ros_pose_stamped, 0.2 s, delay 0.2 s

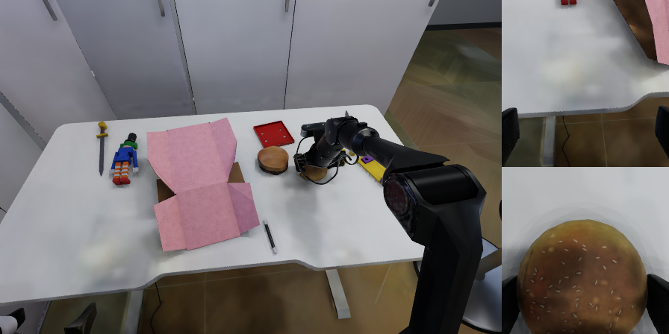R 481 -233 18, 34 4 -94, 11 -99 0, 87. L 92 288 155, 79 2 -61, 0 -100 -4, 100. Camera -15 -10 607, 65 -5 -76, -7 -100 0
right_pose: {position: {x: 0.4807, y: -0.2326, z: 0.0180}, orientation: {x: -0.983, y: -0.053, z: -0.173, w: 0.009}}
right_gripper: {position: 0.0868}
left_pose: {position: {x: 0.0923, y: 0.2876, z: 0.1553}, orientation: {x: -0.896, y: 0.012, z: -0.443, w: 0.018}}
left_gripper: {position: 0.0996}

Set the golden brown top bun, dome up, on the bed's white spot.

right_pose: {position: {x: 0.4687, y: -0.2396, z: 0.0590}, orientation: {x: -0.984, y: -0.044, z: -0.171, w: 0.007}}
right_gripper: {position: 0.0825}
left_pose: {position: {x: 0.0923, y: 0.2876, z: 0.1554}, orientation: {x: -0.896, y: 0.012, z: -0.443, w: 0.018}}
